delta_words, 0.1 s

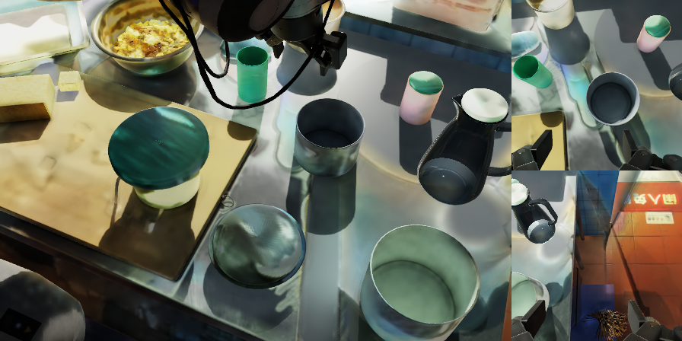R 477 436 230, 20 89 41, 91 -1 -42, 89. L 78 533 619, 17 93 32, 87 2 -50, 78. Camera 811, 1 80 60, 100 -1 0

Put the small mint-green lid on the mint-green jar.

L right 90 down 32 away 47 tipnear 2 close 1
